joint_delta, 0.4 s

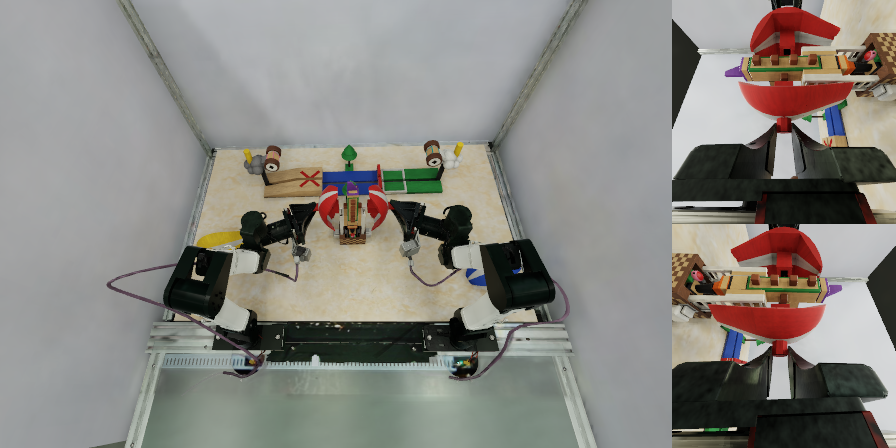R joints 8 89 24 63 -63 -92, 340 -123 191, 33 95 0, 0 0 100, 22. L joints -12 88 24 63 57 91, 334 112 196, 36 -93 0, 0 0 -100, 22. Camera -156 12 972, 49 4 -87, 1 -100 -4

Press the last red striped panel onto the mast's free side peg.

R516503504513512512478 L486504503501482497478
